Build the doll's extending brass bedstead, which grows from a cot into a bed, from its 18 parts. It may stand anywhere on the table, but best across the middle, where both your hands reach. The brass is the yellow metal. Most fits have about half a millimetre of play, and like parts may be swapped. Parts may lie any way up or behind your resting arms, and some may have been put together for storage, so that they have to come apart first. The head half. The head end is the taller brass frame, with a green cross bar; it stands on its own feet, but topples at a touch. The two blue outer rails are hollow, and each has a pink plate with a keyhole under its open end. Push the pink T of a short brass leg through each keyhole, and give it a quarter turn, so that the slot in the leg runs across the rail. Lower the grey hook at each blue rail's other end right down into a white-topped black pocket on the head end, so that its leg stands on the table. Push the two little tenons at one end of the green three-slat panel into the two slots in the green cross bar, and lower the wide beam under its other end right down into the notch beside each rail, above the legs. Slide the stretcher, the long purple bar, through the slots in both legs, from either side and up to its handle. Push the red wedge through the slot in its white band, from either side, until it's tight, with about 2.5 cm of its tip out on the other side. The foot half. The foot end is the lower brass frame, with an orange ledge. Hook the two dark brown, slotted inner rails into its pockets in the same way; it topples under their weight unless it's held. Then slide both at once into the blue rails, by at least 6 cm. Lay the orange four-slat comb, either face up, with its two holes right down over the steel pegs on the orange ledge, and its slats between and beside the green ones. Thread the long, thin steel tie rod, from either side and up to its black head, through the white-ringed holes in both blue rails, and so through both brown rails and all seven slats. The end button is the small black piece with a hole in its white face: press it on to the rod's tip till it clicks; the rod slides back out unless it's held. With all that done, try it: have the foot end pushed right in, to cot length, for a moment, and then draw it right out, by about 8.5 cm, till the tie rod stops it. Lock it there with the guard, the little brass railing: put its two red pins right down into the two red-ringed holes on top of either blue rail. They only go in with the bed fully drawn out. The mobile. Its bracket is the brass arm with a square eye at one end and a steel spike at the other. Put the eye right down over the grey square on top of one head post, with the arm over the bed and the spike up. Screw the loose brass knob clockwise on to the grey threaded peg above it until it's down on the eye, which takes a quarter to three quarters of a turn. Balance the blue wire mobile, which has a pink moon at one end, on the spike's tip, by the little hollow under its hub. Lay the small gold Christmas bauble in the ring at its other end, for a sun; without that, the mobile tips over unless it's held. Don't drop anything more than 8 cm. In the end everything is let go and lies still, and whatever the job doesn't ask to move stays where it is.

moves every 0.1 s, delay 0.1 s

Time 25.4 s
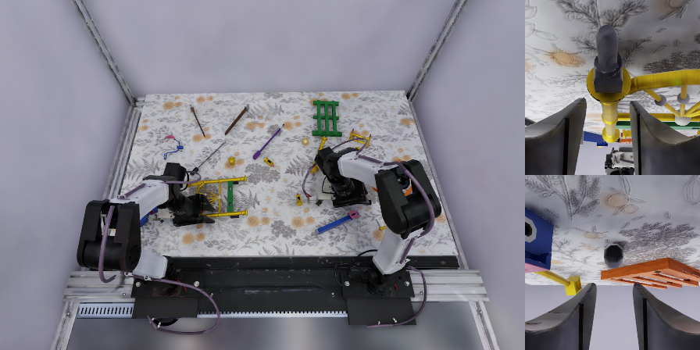C560 R577728359545589501497500600031 L449734347534594505493498600036

L500502501
hold
hold
hold
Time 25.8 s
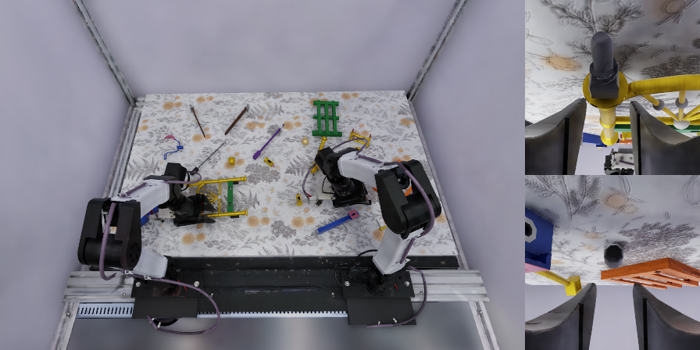C560 R577728359545589501497500600031 L450734348534594505493497600036

L500500500500500500464
L500500500500500500464
L500500500500500500476
L500500499500500500489
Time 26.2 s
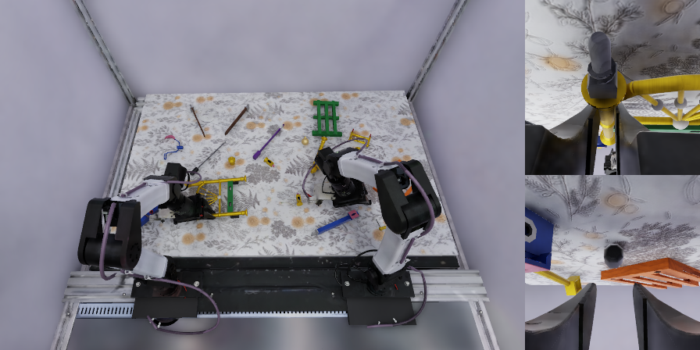C560 R577728359545589501497500600031 L450734348534594505493497600012

L500500500500500500489
L500500500500500500489
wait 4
L499497495497500501490
L499494490495500501490
L498483491497502503490
L498471492498503504490
L503455501508511508490
L509443515520519510490
